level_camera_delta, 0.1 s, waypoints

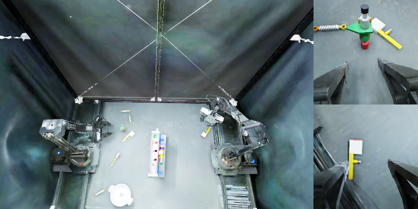R 359 1147 424, -23 88 -41, -86 1 51, 58. L -271 1200 405, 86 48 16, 17 2 -99, 43. Camera 1244, 2 89 45, 100 -2 0

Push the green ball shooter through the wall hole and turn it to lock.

R519519499493506505501 L500501494499500500501
